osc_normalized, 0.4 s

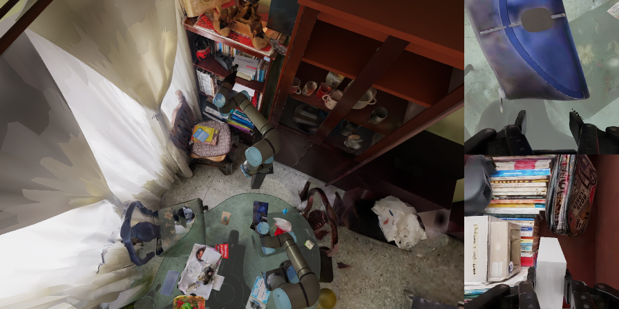R 127 -929 617, -52 -84 -15, -7 -13 99, 33. L 155 93 47, 0 0 -100, -83 56 0, 54. Camera 366 152 2058, -6 -32 -94, -98 19 0

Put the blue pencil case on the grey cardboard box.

[-0.082, -0.087, -0.004, -0.031, 0.028, -0.045, 1.00, -0.003, 0.001, -0.093, -0.001, 0.002, 0.013, -0.24]
